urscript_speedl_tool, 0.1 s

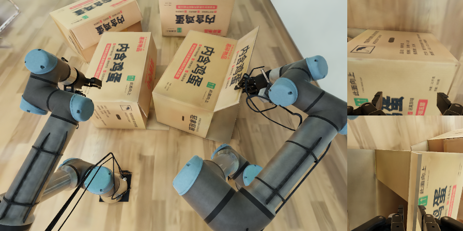R 286 630 535, -45 79 41, -76 -58 28, 26. L -405 625 559, 1 89 46, -100 1 1, 87. Camera 1037, -2 85 53, 100 2 0

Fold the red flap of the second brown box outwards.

speedl(in_tool([-0.211, -0.003, 0.053, 0.01, 0.01, 0.04]), a=5) # right
rq_move(178) # right
speedl(in_tool([0.000, 0.000, 0.000, 0.00, 0.00, 0.00]), a=5) # left
rq_move(0) # left
